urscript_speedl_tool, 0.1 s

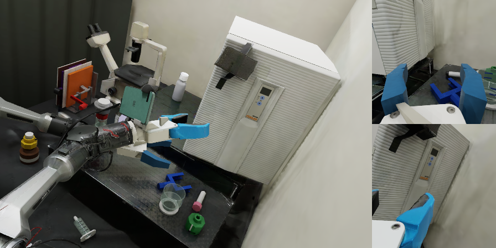R 129 361 610, 81 -9 57, 52 -33 -79, 60. L 99 532 674, 100 0 3, 3 5 -100, 90. Camera 786, 15 51 85, 96 -29 0

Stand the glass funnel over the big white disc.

speedl(in_tool([0.000, 0.000, 0.000, 0.00, 0.00, 0.00]), a=5) # right
rq_move(126) # right
speedl(in_tool([-0.112, 0.216, 0.001, -0.58, -0.04, -0.14]), a=5) # left
rq_move(64) # left
